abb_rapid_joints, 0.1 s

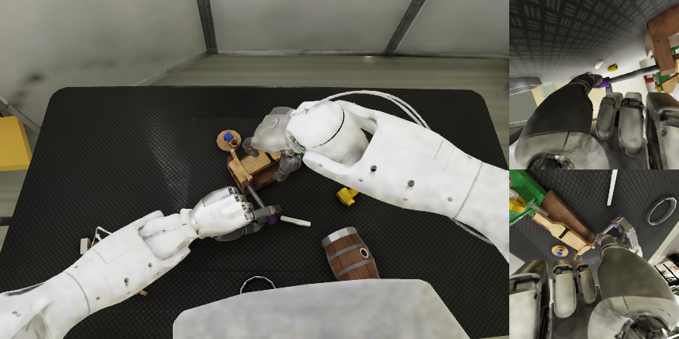R joints 92 -24 -11 80 -107 27 0, 500 25 129, 1 -2 -100, -77 -63 0, 54, tips -47 -65 202, -43 -128 202, -18 -77 99, 1 -78 93, 19 -85 82. L joints 48 -41 8 76 -135 -49 16, 409 24 51, 27 -72 -63, 47 -48 74, 14, tips -42 87 192, -43 111 195, -21 74 101, -1 77 95, 18 83 84. Camera 176 52 786, 42 0 -91, 1 -100 0
T_ROB_R: MoveAbsJ [91.6,-23.7,-10.9,80.2,-106.7,27.0,0.3], vmax, fine, tool0;
T_ROB_R: g_MoveTo 53.8;
T_ROB_R: Set_thumb [-47.0,-65.5,201.8];
T_ROB_R: Set_index [-42.6,-127.5,201.6];
T_ROB_R: Set_middle [-18.5,-76.9,99.2];
T_ROB_R: Set_ring [1.3,-78.3,93.2];
T_ROB_R: Set_little [19.1,-84.8,82.0];
T_ROB_L: MoveAbsJ [47.8,-40.8,7.6,76.0,-134.8,-49.4,16.0], vmax, fine, tool0;
T_ROB_L: g_MoveTo 14.0;
T_ROB_L: Set_thumb [-42.3,87.0,192.4];
T_ROB_L: Set_index [-43.5,110.9,195.4];
T_ROB_L: Set_middle [-21.0,74.2,101.4];
T_ROB_L: Set_ring [-1.0,76.8,94.7];
T_ROB_L: Set_little [17.6,82.9,83.6];

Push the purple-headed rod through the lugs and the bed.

T_ROB_R: g_MoveTo 56.0;
T_ROB_R: Set_thumb [-46.9,-65.7,201.8];
T_ROB_R: Set_index [-42.4,-127.1,201.5];
T_ROB_L: MoveAbsJ [47.9,-40.8,7.8,75.5,-134.2,-49.7,16.4], vmax, fine, tool0;
T_ROB_L: g_MoveTo 0.0;
T_ROB_L: Set_thumb [-42.5,86.6,192.6];
T_ROB_L: Set_index [-43.2,110.2,195.1];
T_ROB_L: Set_little [17.5,83.1,83.5];
